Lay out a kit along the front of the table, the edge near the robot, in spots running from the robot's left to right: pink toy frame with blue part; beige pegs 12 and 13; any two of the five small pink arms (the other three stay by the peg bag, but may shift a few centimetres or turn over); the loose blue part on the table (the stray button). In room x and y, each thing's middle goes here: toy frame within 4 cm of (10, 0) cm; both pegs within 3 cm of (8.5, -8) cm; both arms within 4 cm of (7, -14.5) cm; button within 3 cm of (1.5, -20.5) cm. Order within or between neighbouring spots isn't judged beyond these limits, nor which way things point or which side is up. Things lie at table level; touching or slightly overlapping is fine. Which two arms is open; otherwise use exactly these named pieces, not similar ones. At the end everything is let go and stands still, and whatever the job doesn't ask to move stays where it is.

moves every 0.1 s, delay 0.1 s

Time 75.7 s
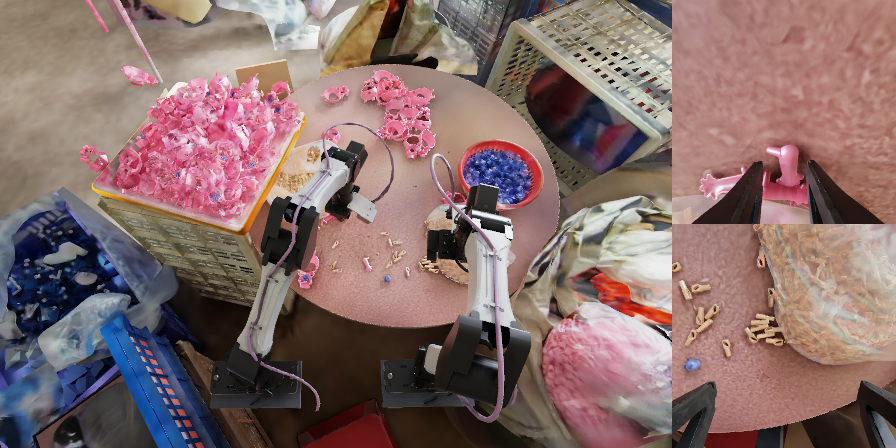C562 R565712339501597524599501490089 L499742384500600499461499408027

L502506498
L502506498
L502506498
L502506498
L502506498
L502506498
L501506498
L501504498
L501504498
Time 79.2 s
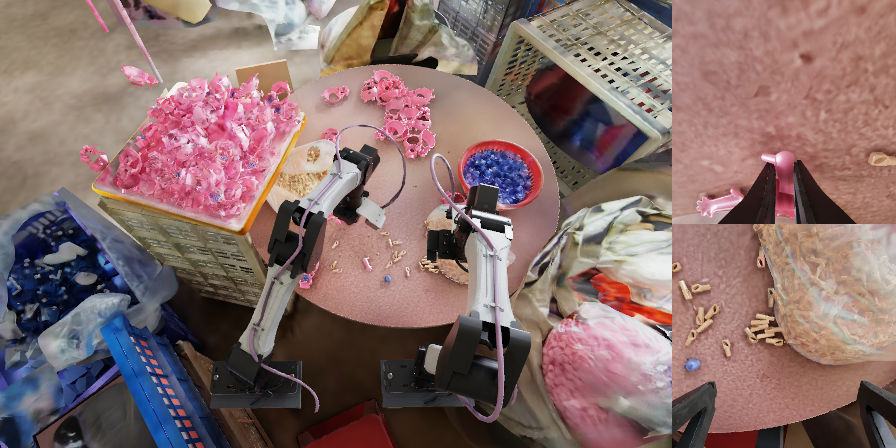C562 R565712339501597524599501490089 L504740378497600493457493410011

L501473504505497497490
L501473504505497497490
L501473504505497497504
L501473504505498497500
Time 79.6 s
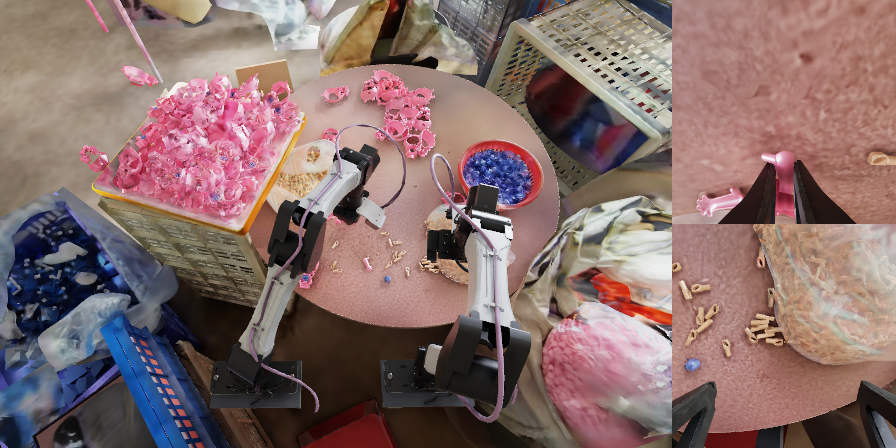C562 R565712339501597524599501490089 L504740378497600493457493410011

L501473504505498497500
L501475503504498497490
L500481502503498498490
L500484502503498498504
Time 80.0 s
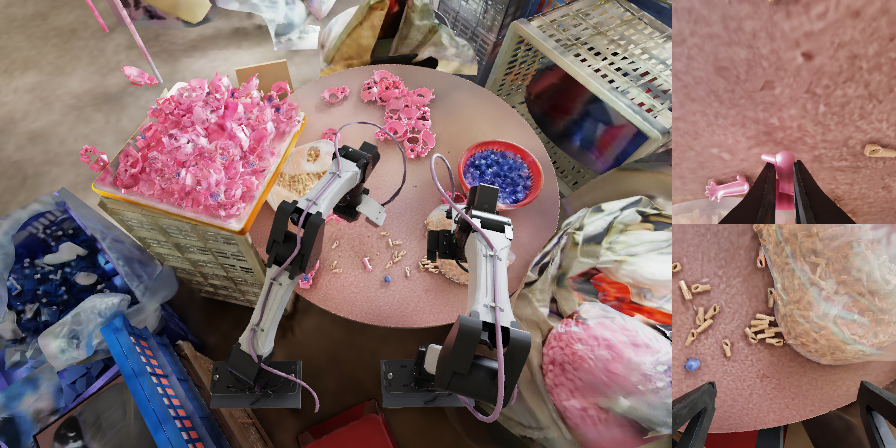C562 R565712339501597524599501490089 L504737378498600495458495410011

L501484503503498498500
L501484503503498498500
L501484503503498498500
L501484503503498498500
L501484503503499498500
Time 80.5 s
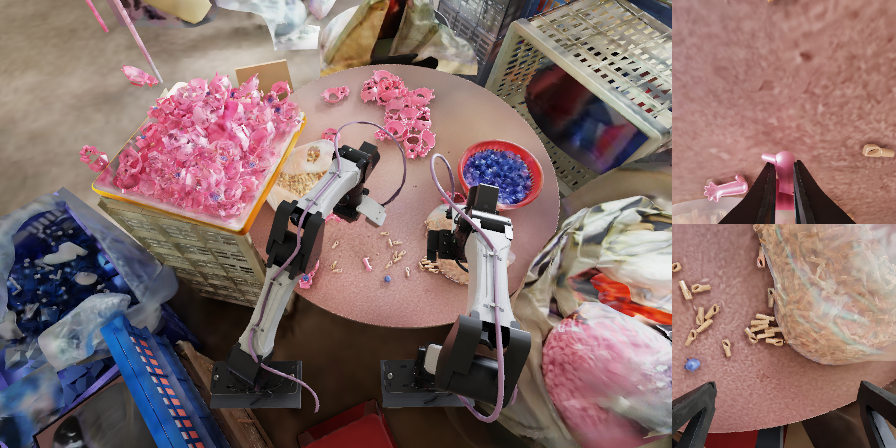C562 R565712339501597524599501490089 L504737378498600495458494409011

L501485503503499498500
L501487503503499498500
L500491502
L500494502
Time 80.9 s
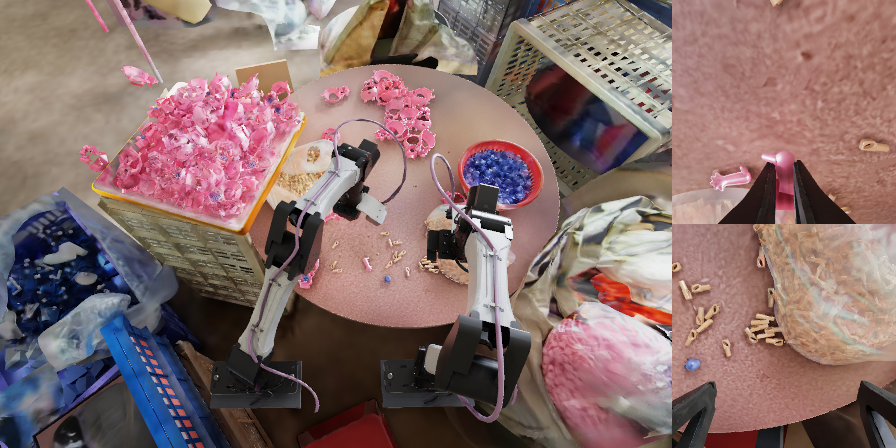C562 R565712339501597524599501490089 L504734379499600497459496409011

L500495502
L500496502
L500495502
L495503505
L490511509
L489520509
L489528509
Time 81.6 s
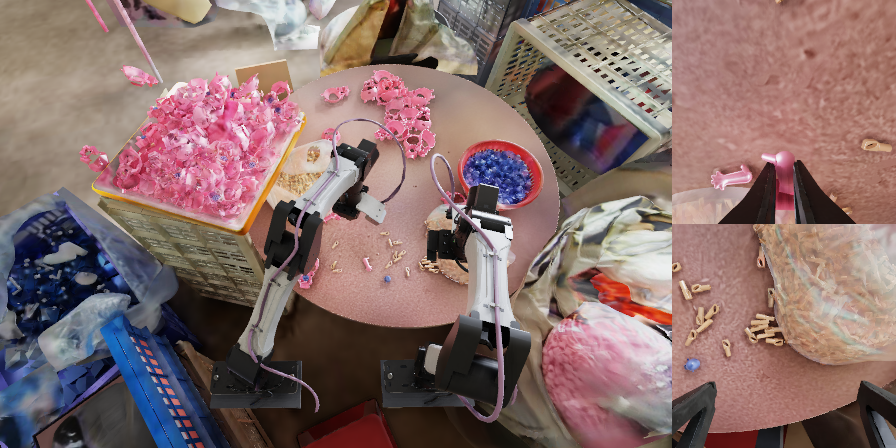C562 R565712339501597524599501490089 L503736379499600497460497408011

L494527507
L498524506
L500518506
L499514504
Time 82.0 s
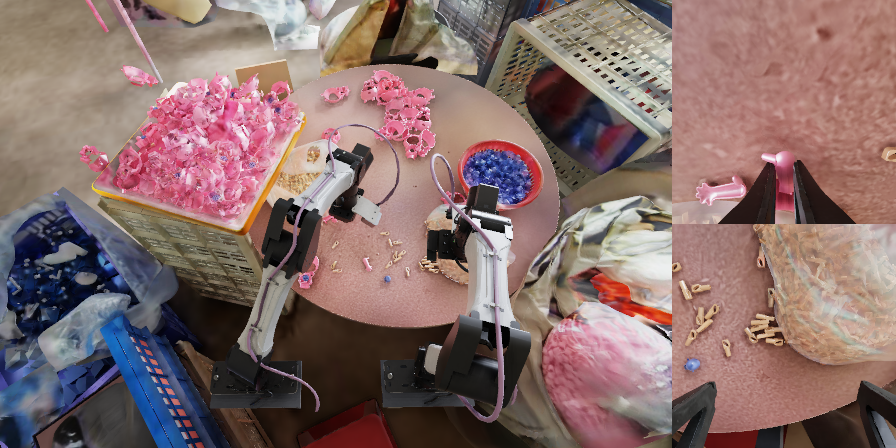C562 R565712339501597524599501490089 L502741380500600498461498408011

L498512503500502500514
L497512501499502501513
L497512500499502501508
L497512500
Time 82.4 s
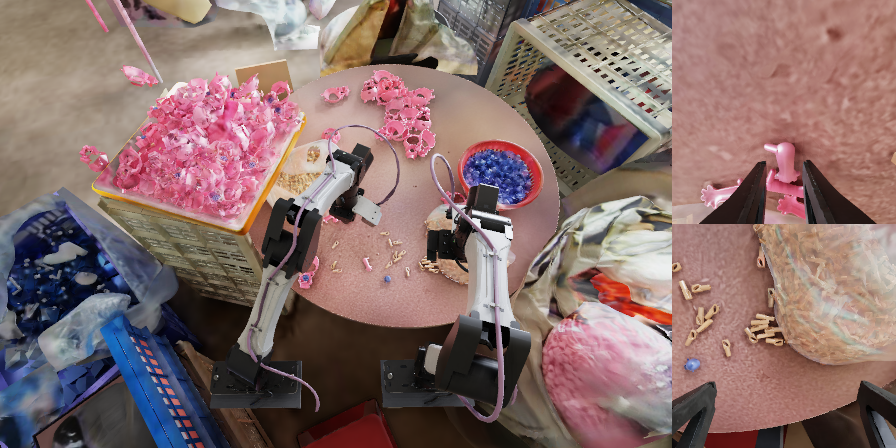C562 R565712339501597524599501490089 L502741381501600499460499408023

L497512500
L497512500
L497497500
L497484500
L497482500499493500500
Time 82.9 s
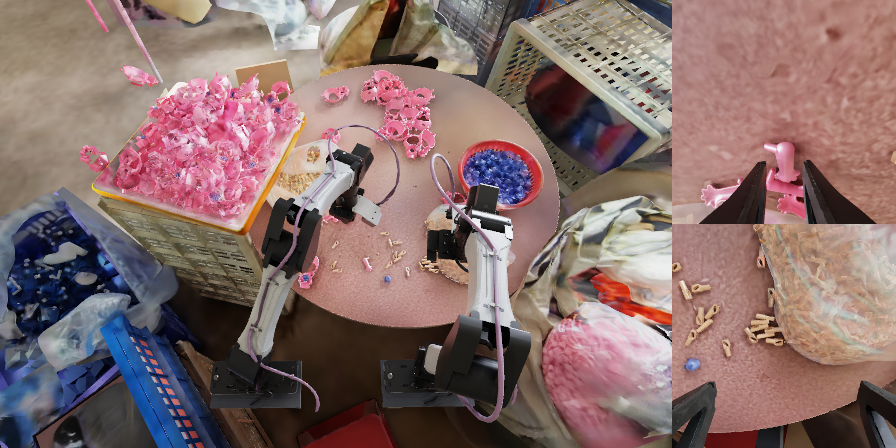C562 R565712339501597524599501490089 L502739381501600499460499408023

L496486500500485498500
L495493498499477498500
L495491500500473496500
L496489503502471496500
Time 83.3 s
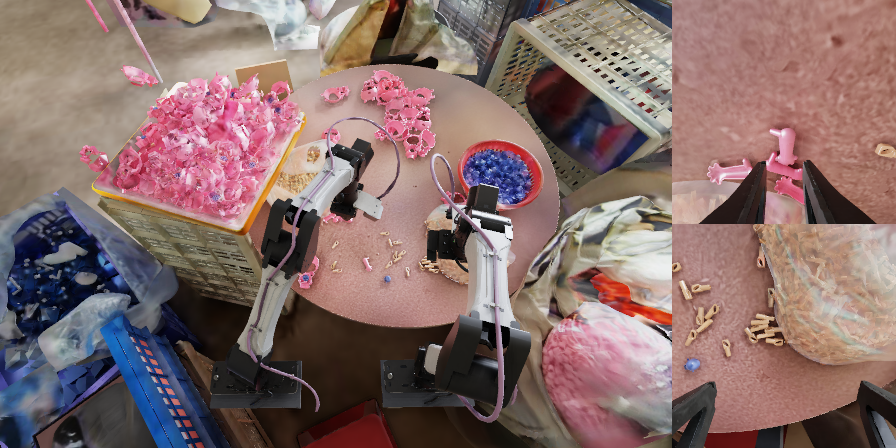C562 R565712339501597524599501490089 L502736381502600499475499403023

L496489505503470495500
L497491509504469495500
L497493511504469495500
L497495513504469495500
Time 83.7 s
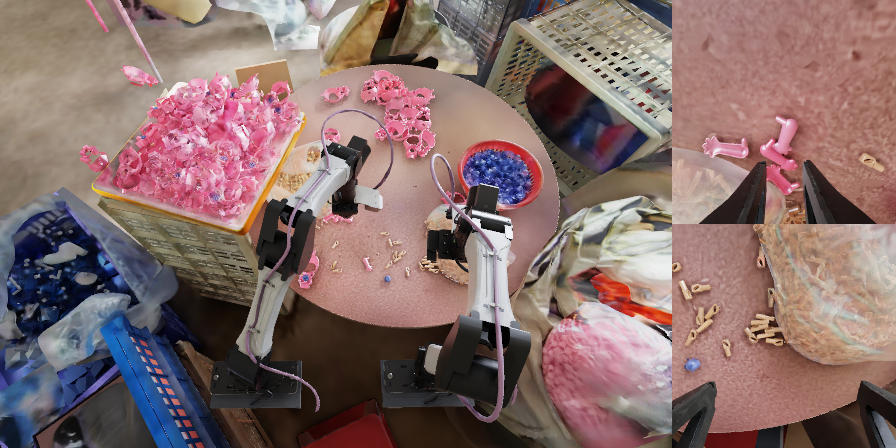C562 R565712339501597524599501490089 L501733381505600502503502400023

L497497513504469495500
L497497514504469494500
L497498514504469494500
L497498515505469494500
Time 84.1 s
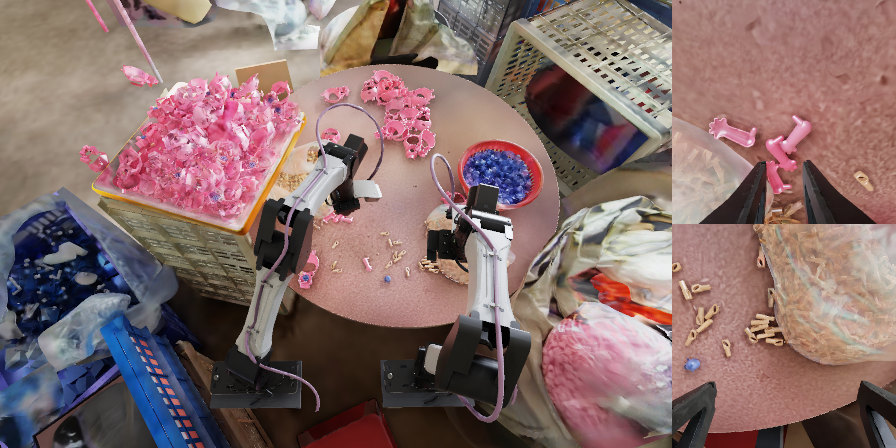C562 R565712339501597524599501490089 L501734383508600505531502405023

L497498515505469495500
L497499516505469495500
L497499517506468495500
L496500516506468495500
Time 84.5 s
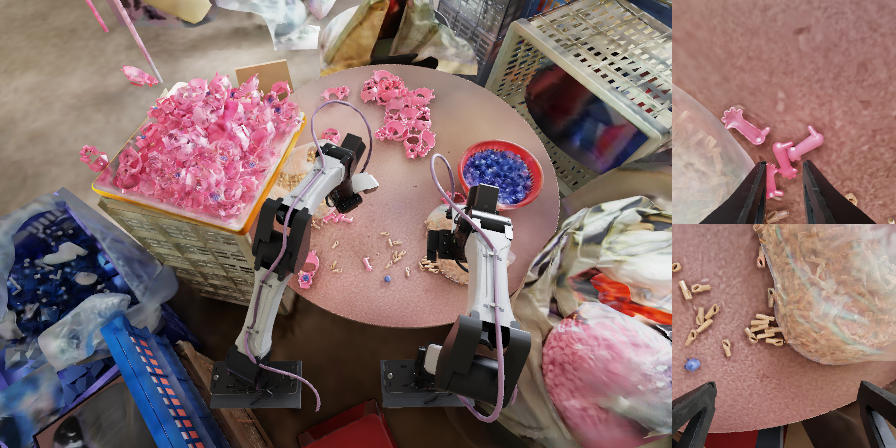C562 R565712339501597524599501490089 L501734385510599509557502418023

L495501516506468495500
L494500518507468496500
L494500519507468496500
L493500518507468497500
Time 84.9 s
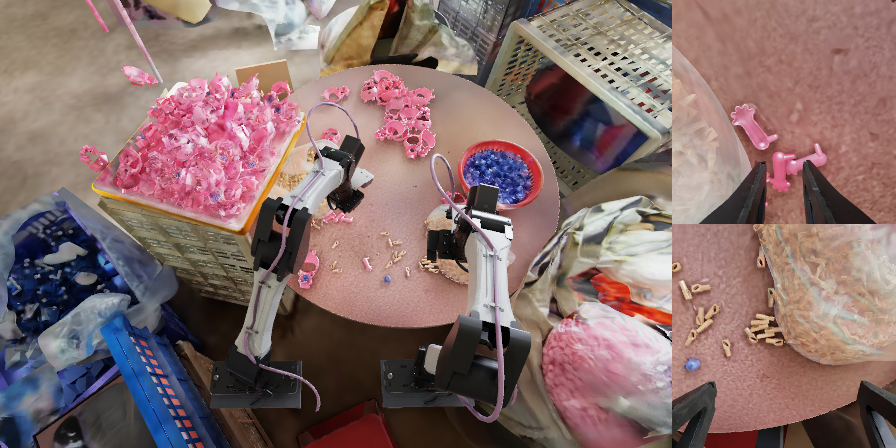C562 R565712339501597524599501490089 L501736386511599512578499438023

L493501518507468497500
L492501517507468497500
L492502517507468497500
L493500514507476498500
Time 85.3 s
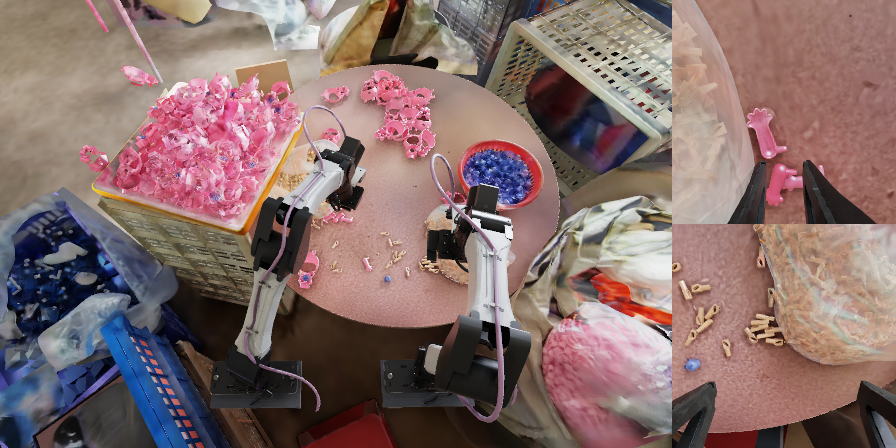C562 R565712339501597524599501490089 L501738388509598517593498462023

L494498513507485500500
L494496511506491501500
L495494511506495501500
L495494510505497501500
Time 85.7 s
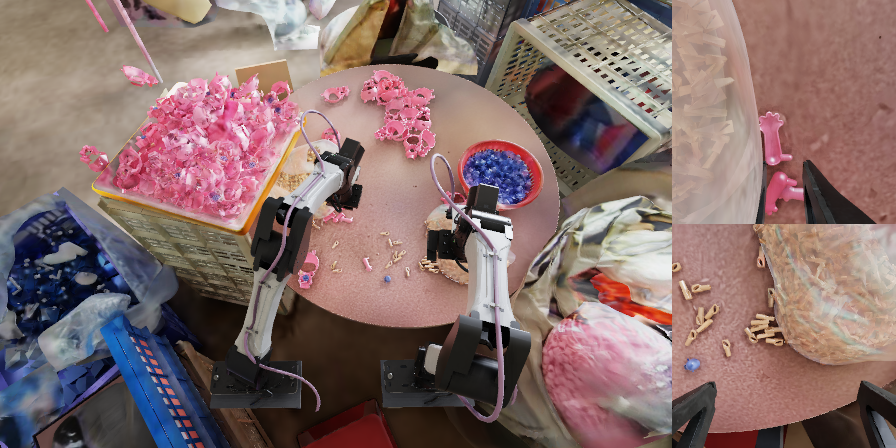C562 R565712339501597524599501490089 L501739389509598519596497473023

L495495510505498502500
L495495509505498502500
L495495510505498502500
L495494509505498502500
L495495510505498502500
L495495510505498502500
L495495509505498502500
L495494510505498502500
L495495510505499502500
L495495509505499502500
L495495509505499502500
L495495509505499502500
L495495509505499502500
L495494510505499502500
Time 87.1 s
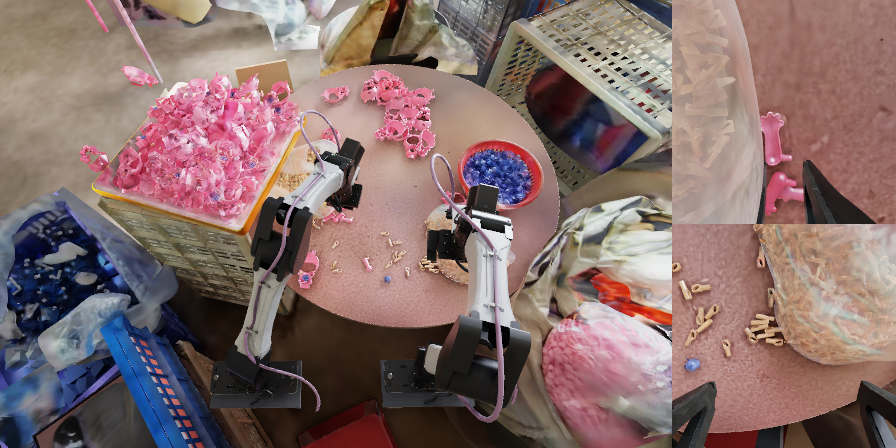C562 R565712339501597524599501490089 L501739389508598519597497474023

L496495509505499502500
L497495507504499501500
L497496506503499501500
L497496504
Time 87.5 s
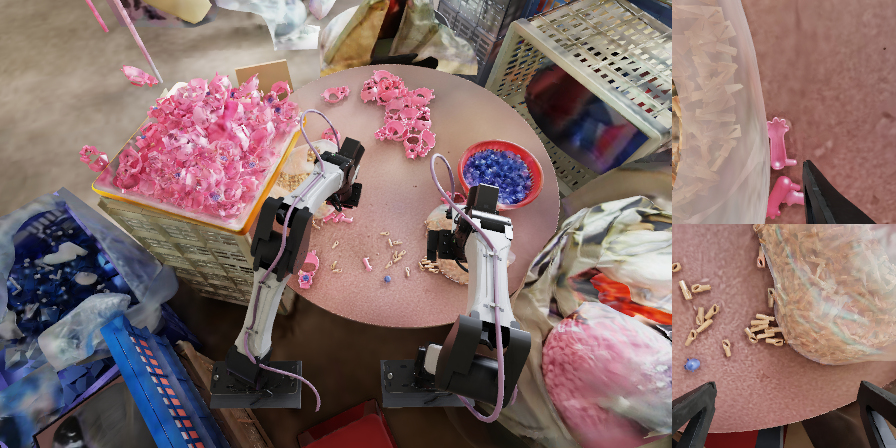C562 R565712339501597524599501490089 L500739390507597521597498475023

L497497504
L498497504
L497501507
L496505509
L495508511
L496508511
L497511509502499500500
L498515507
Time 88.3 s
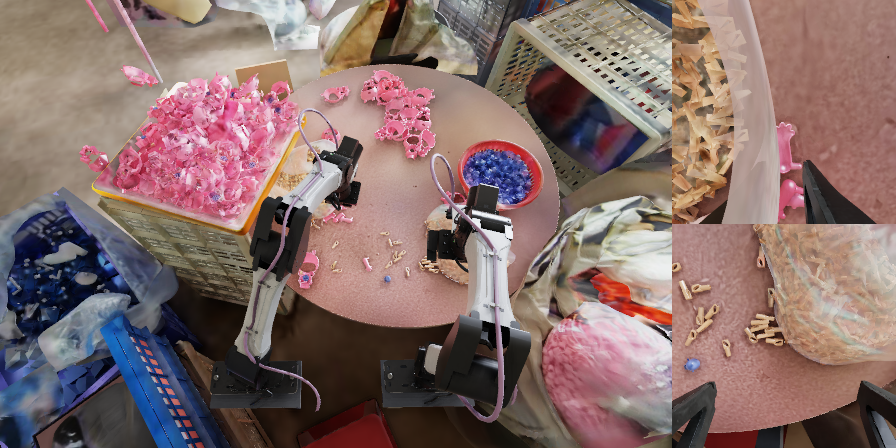C562 R565712339501597524599501490089 L500738392508597523597498476023

L499518504500498501500
L498522501
L497524498
L497524498498499502500
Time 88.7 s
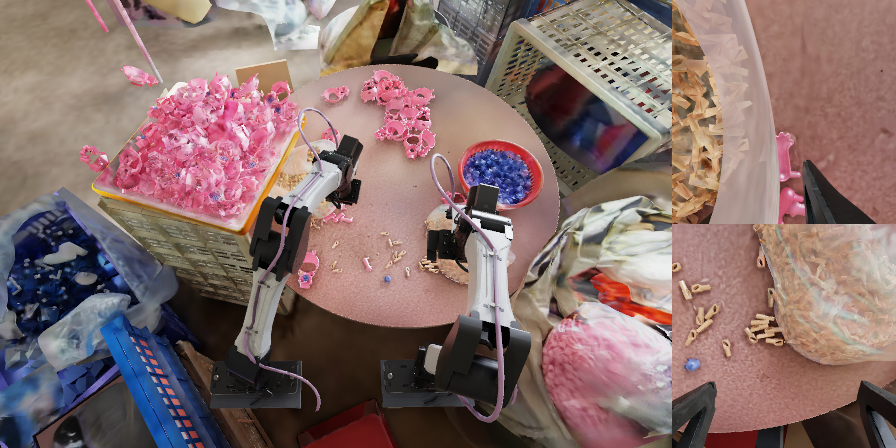C562 R565712339501597524599501490089 L500738393509596526597498476023

L497523497498499502500
L498520499
L498518499
L498517499
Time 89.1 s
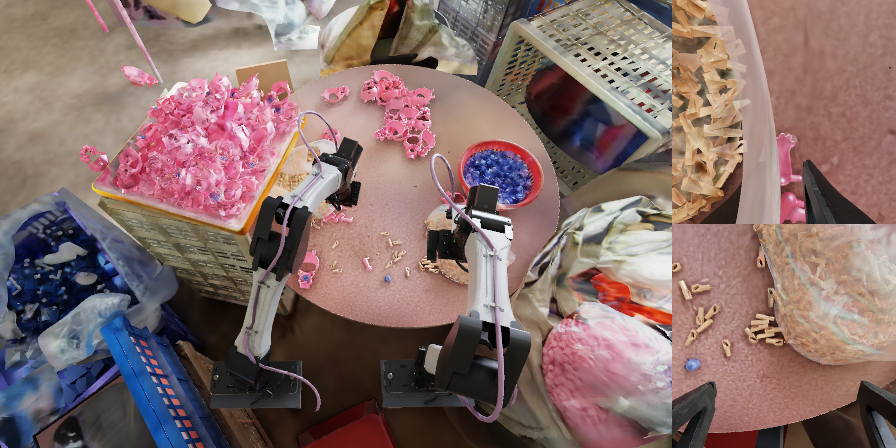C562 R565712339501597524599501490089 L500740393508596525597498476023

L498517499498500502500
L497517498498500502500
L497517498498500502500
L497517498498500502500
L497517498498500502500
L498516499498500502500
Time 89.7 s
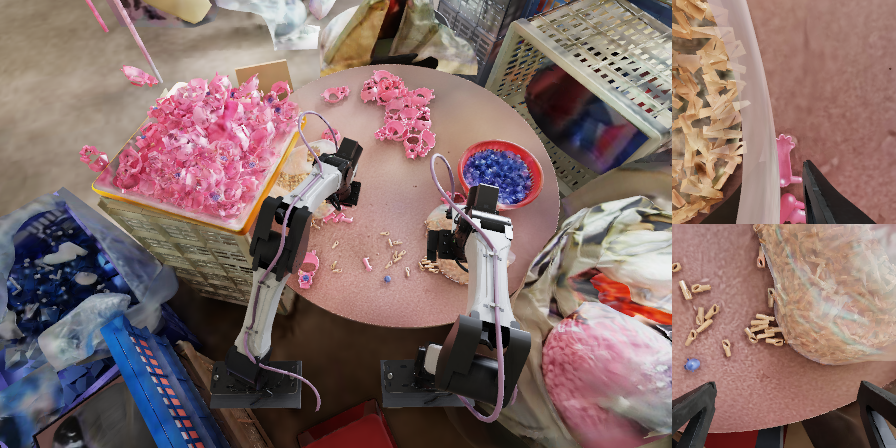C562 R565712339501597524599501490089 L500740393509596526597498476023

L497515499498500502500
L497515499498500502500
L498515499498500502500
L498515499498500502500
L498515499498500502500
L498515499498500502500
L498515499498500502500
L498514499
L498510499
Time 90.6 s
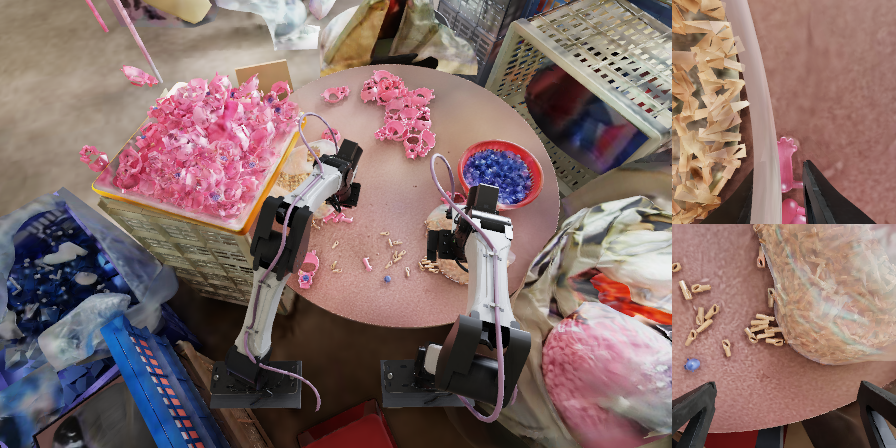C562 R565712339501597524599501490089 L500743393507597524597499477023

L499504499
hold
hold
L500501500500500501484
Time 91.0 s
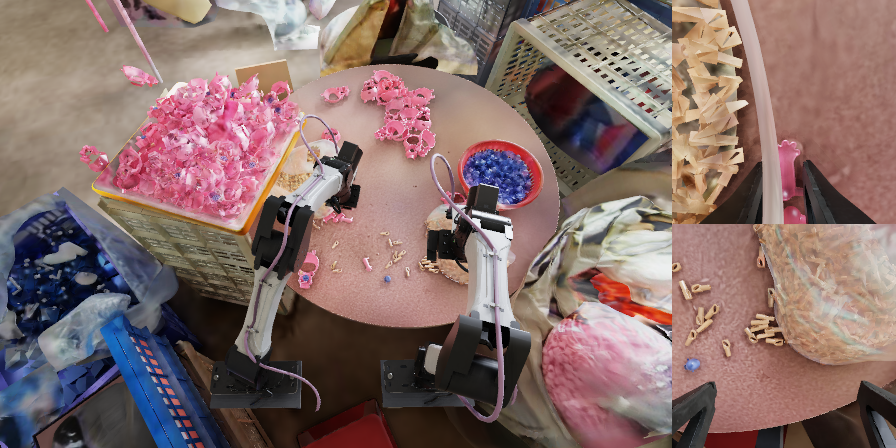C562 R565712339501597524599501490089 L500744393507597524597499477023

L500501500500500501484
L500501500500500500493
hold
hold
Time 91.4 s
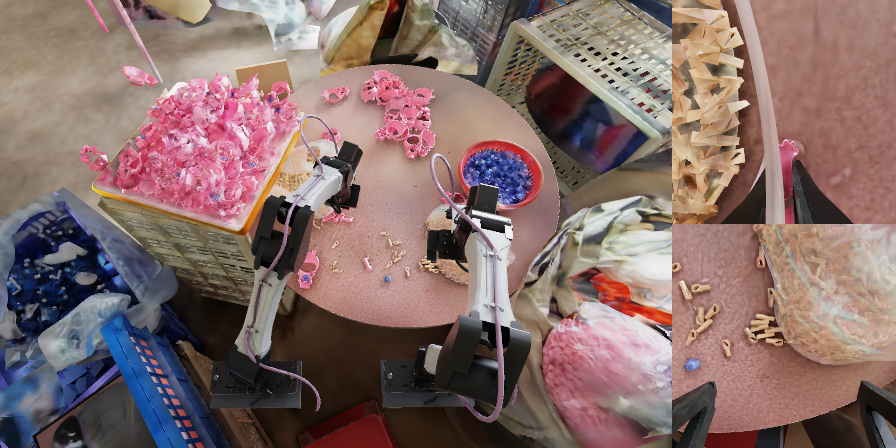C562 R565712339501597524599501490089 L500744393507597524597499477009

hold
L502492497
L505483495
L510469492
L514455491
L513458494
L509466495
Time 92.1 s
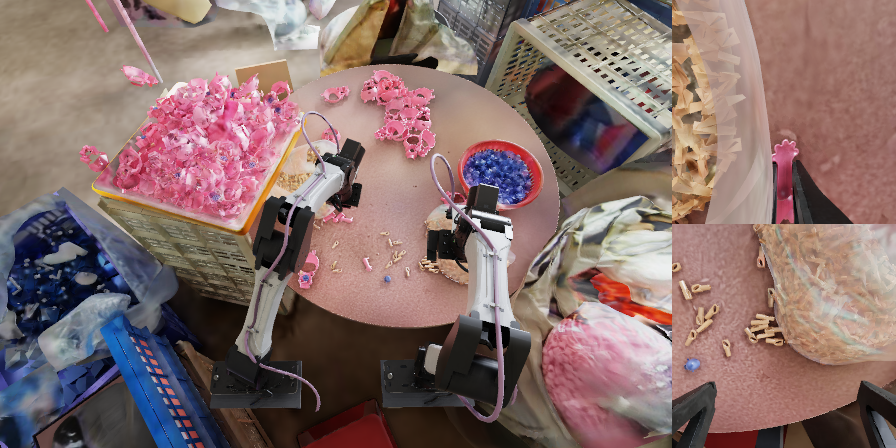C562 R565712339501597524599501490089 L502739392506597523597500476009

L502475495
L501476498
L502475500503499499500
L502475501503499498500
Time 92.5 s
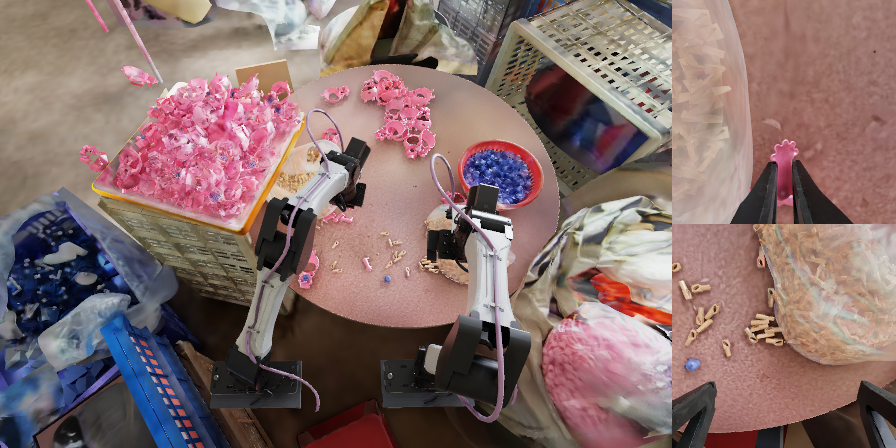C562 R565712339501597524599501490089 L503739390505598521597500476009

L502475502504499498500
L502475503504499498500
L503475503504499498500
L503475503504499498500
L503475503504499498500
L503475503504499498500
L503475503504499498500
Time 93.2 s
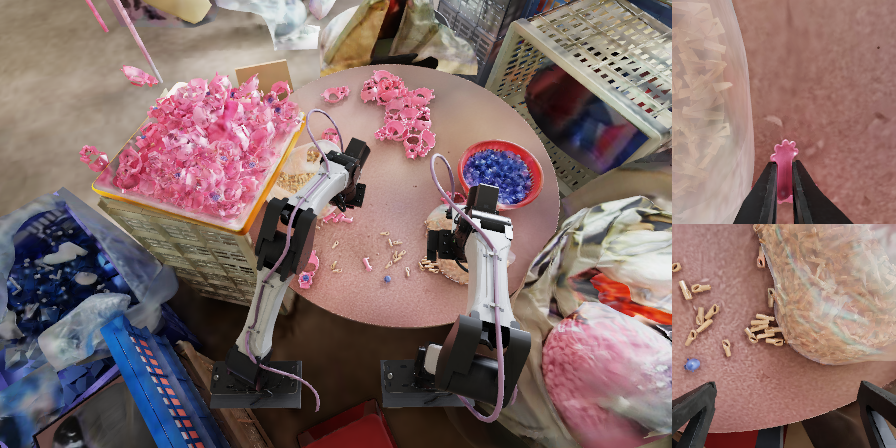C562 R565712339501597524599501490089 L502738389504598520597500477009

L503476503504500498500
L502480503503500498500
L501488502
L500497500
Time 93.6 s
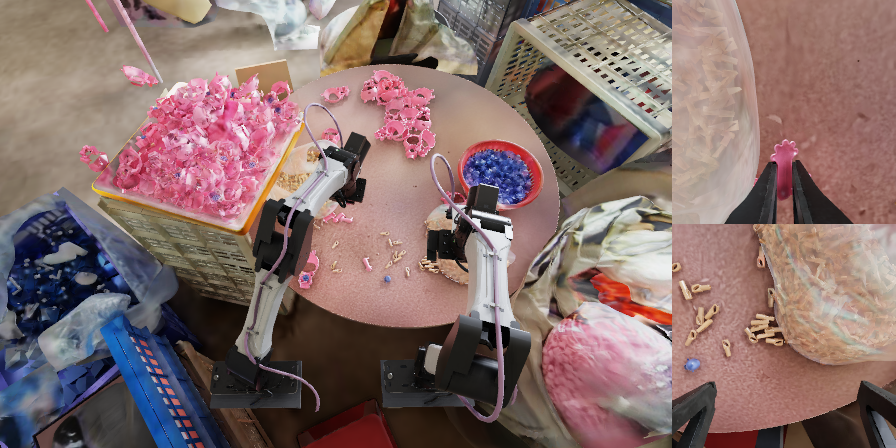C562 R565712339501597524599501490089 L503732391506597524597499477009

L500501498
hold
hold
L502499484500499500500
L503498469500497500500
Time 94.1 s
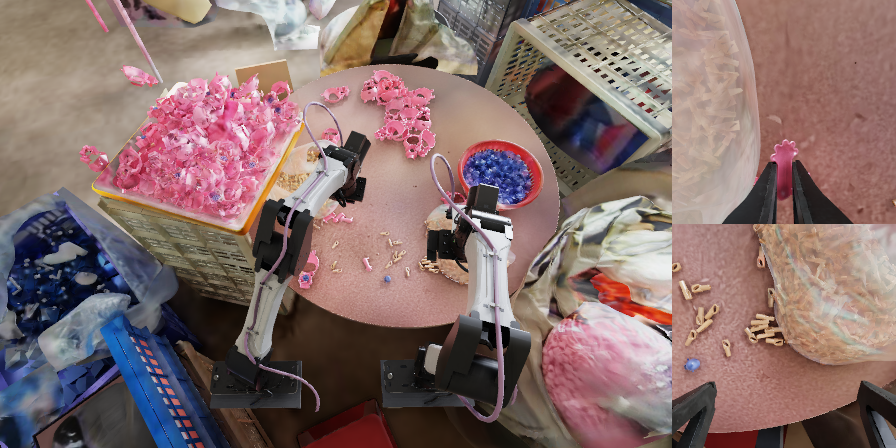C562 R565712339501597524599501490089 L503733390506597523597499478009

L504496457500496500500
L509493458502496499500
L509495466503496498500
L506500466503495499500
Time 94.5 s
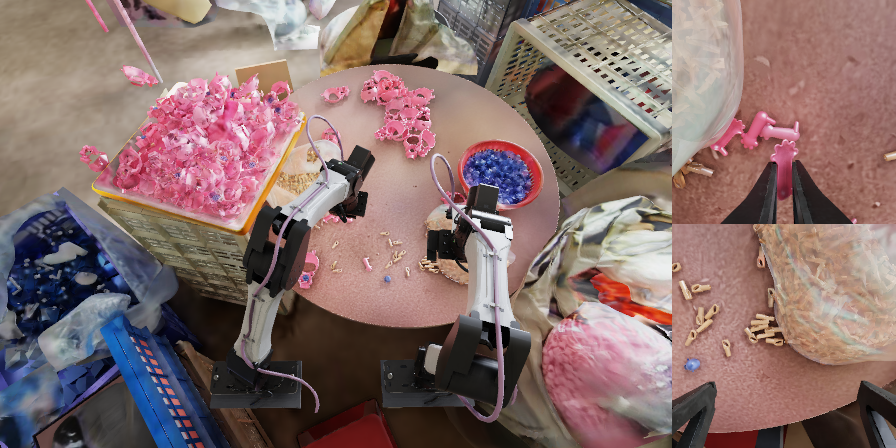C562 R565712339501597524599501490089 L504730375505597522598500480009

L504504464502495499500
L504506465502495500500
L506506464502495499500
L506507464502495499500
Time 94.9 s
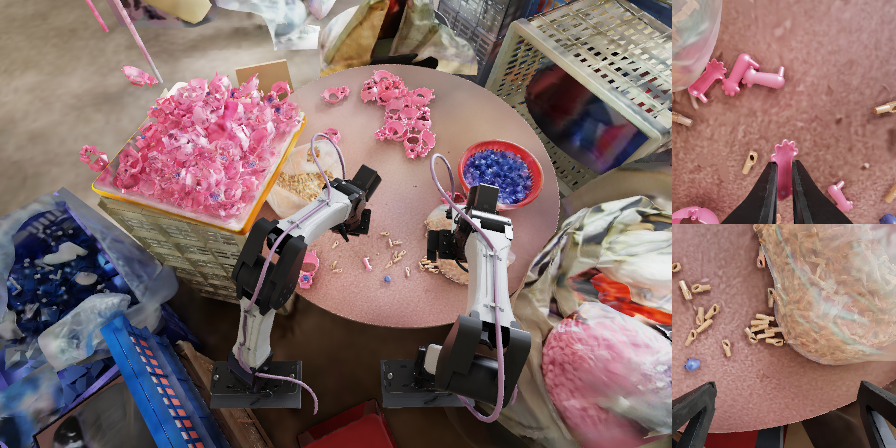C562 R565712339501597524599501490089 L505730362504597523599500483009

L504508465501495499500
L503513465501495500500
L503517465502494500500
L502520466501494500500
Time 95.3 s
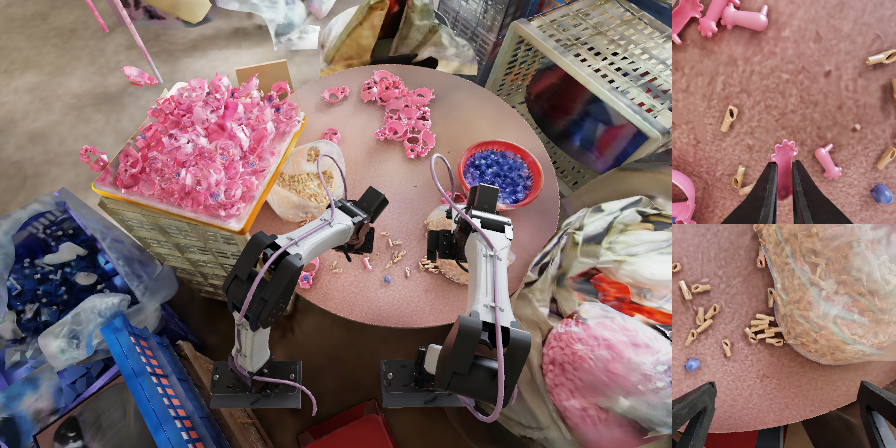C562 R565712339501597524599501490089 L506732349503597523599500486009

L502527472501494500500
L502532478502493499500
L500531487502495500500
L500526494502496500500
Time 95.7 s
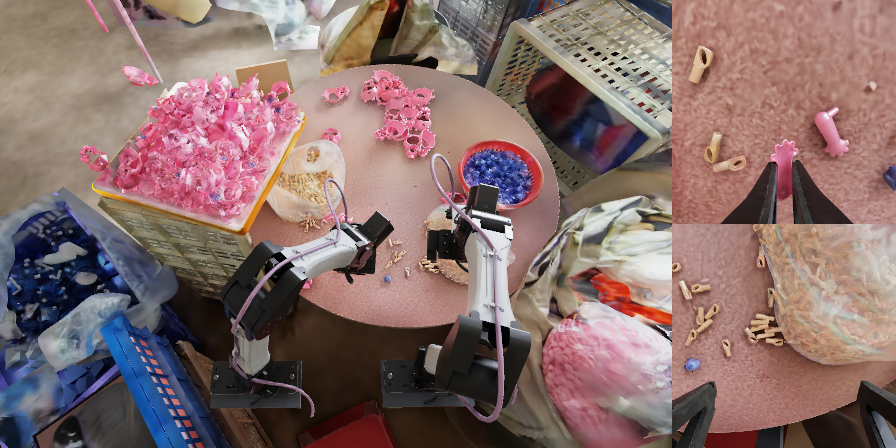C562 R565712339501597524599501490089 L506740340502597523600500491009

L501517501502497499500
L499515501
L496515498499499502513
L495515496498500503513
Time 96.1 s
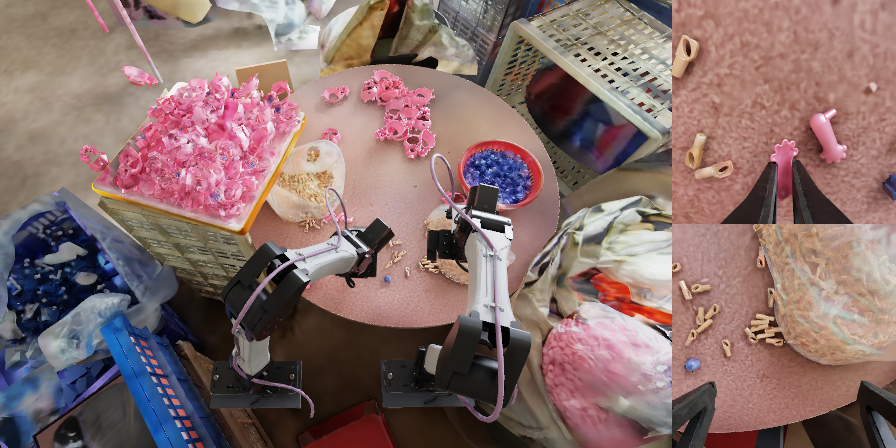C562 R565712339501597524599501490089 L508741341505596527600497493013

L494515495498500504509
L494515495498500504500
L494515495498500504500
L494515495498500504500
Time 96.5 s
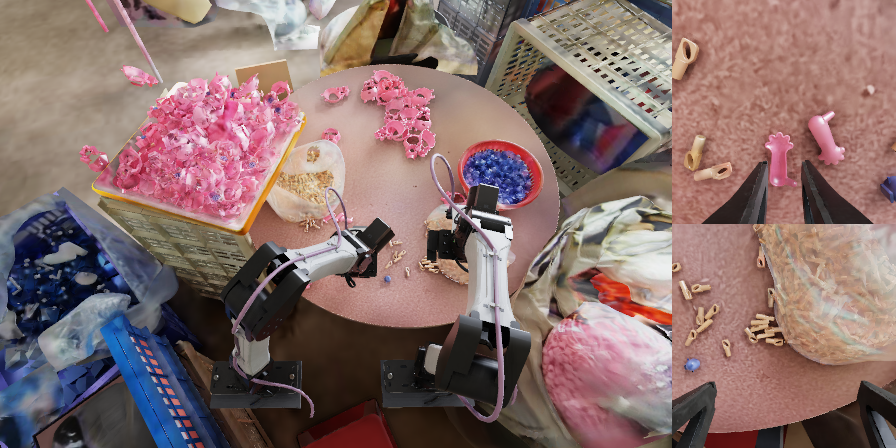C562 R565712339501597524599501490089 L508740341505596527600497493021

L494501495498500504500
L494487495498500504500
L493468494498501503500
L495451495
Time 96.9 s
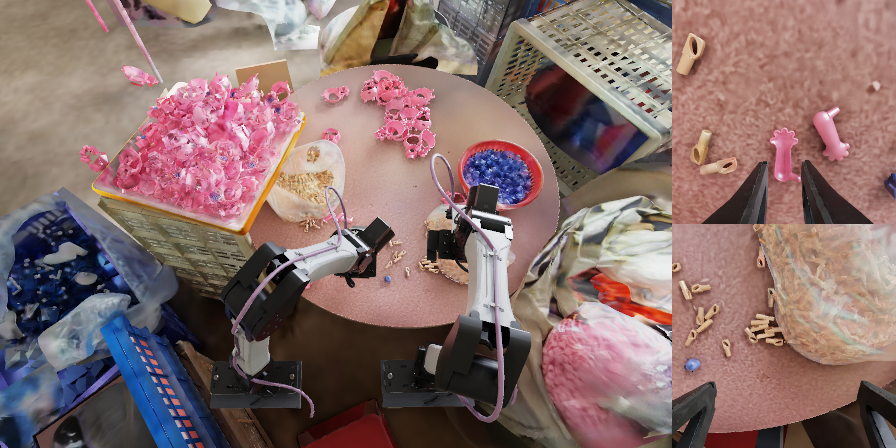C562 R565712339501597524599501490089 L507737341503597526600499493021

L491443492499501502540
L486445487497501504540
L480459482495501506540
L477469479495501506529
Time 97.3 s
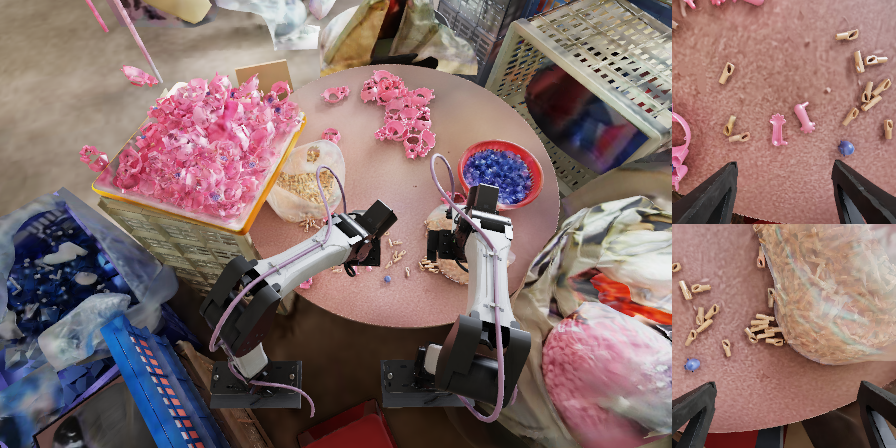C562 R565712339501597524599501490089 L507716341507595529600495493070

L481486483495501506519
L487497488496501506505
L493504494496501505500
L496506497497501504500
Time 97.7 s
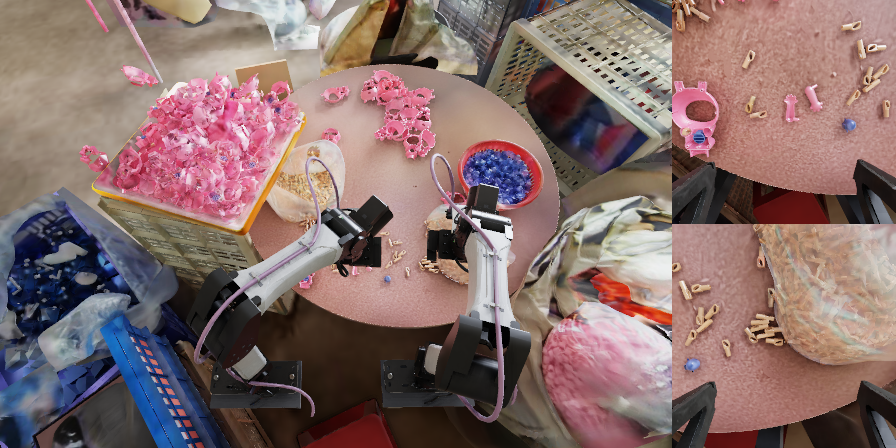C562 R565712339501597524599501490089 L503711337504596526600498493088

L498505499498501503500
L499505499
L499506500
L499506500
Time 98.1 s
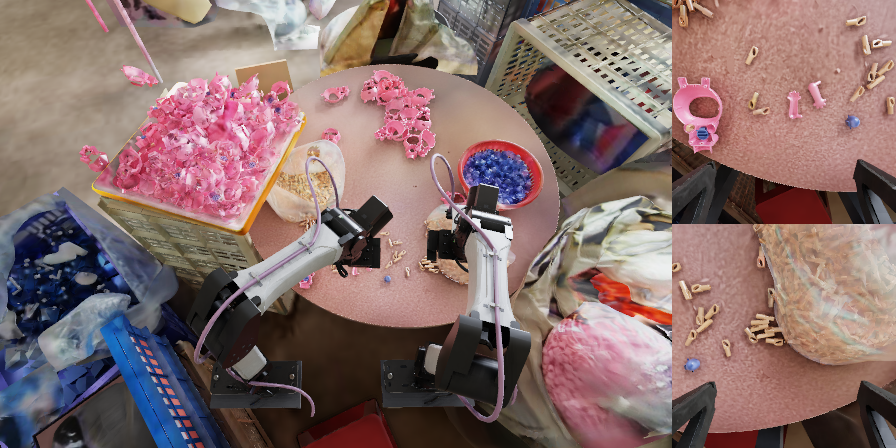C562 R565712339501597524599501490089 L503711336503597526600498493088

L499506500
L499506500
L499506500
L499506500
L499505500
L499505500
L499504500
L500502500
L500502500
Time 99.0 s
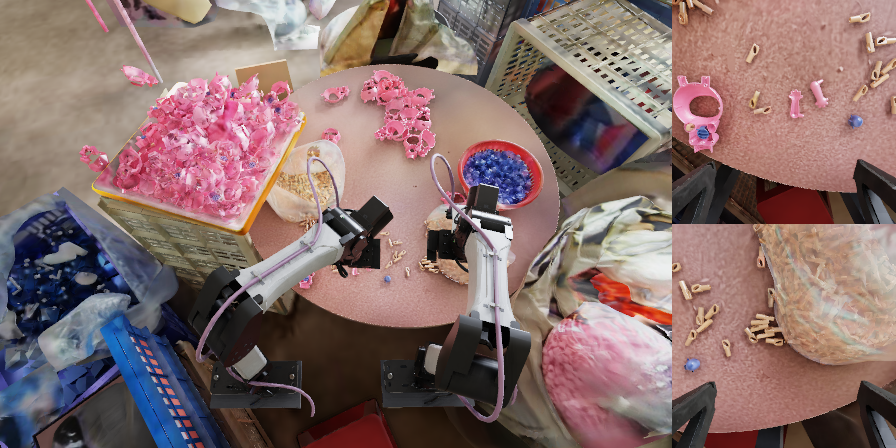C562 R565712339501597524599501490089 L503712336502597525600499494088

L499502501
L499502501
L500502500
L500502500
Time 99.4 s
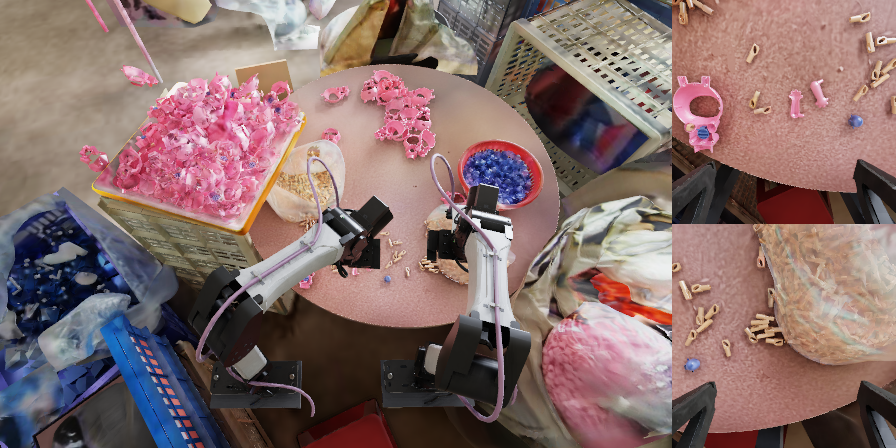C562 R565712339501597524599501490089 L503712336502597525600499493088

L500502500
L500502501
L500502501
L500502500
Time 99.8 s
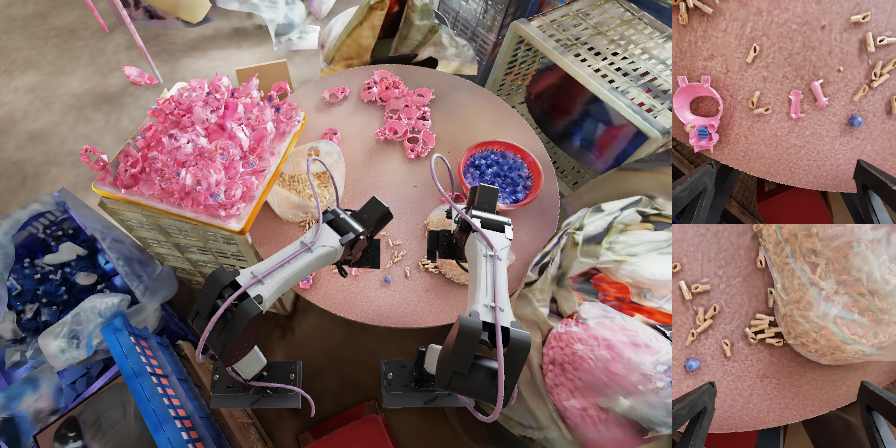C562 R565712339501597524599501490089 L503712336502597525600499493088

hold
hold
hold
L499502501
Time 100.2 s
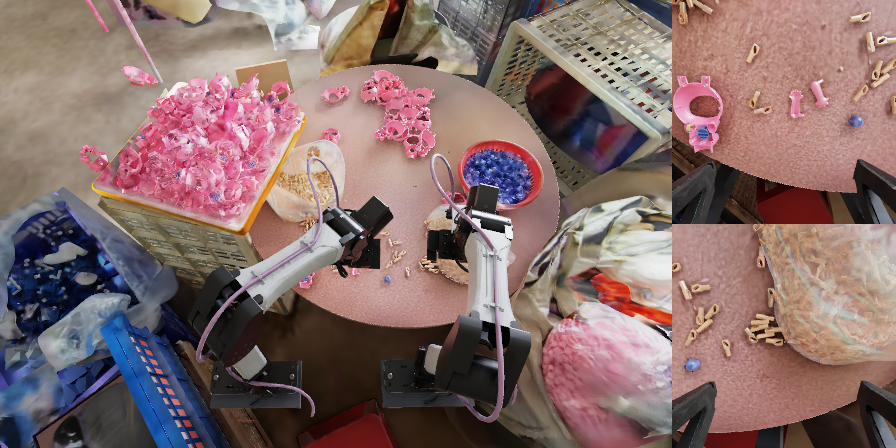C562 R565712339501597524599501490089 L503712336502597525600499493088

done
